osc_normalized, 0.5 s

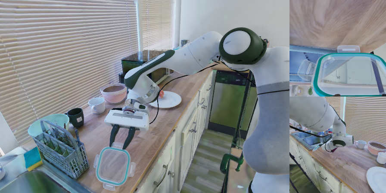R 533 117 356, -21 92 -33, -98 -22 -1, 50. Camera 193 469 813, 44 -77 -46, -88 -47 -5

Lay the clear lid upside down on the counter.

[0.037, -0.171, -0.310, -0.170, -0.042, 0.005, -0.02]
